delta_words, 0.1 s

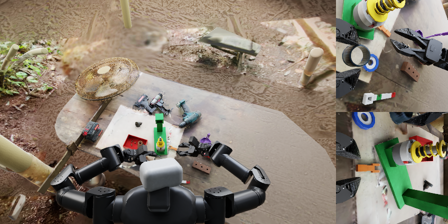R 100 1331 565, -71 64 29, 37 -1 93, 37. L -44 1288 468, 76 63 12, 16 0 -99, 46. Camera 1357, 2 83 55, 100 -2 0

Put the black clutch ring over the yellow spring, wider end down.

R right 0 close 1 L up 56 away 3 tipaway 1 cw 3 close 45
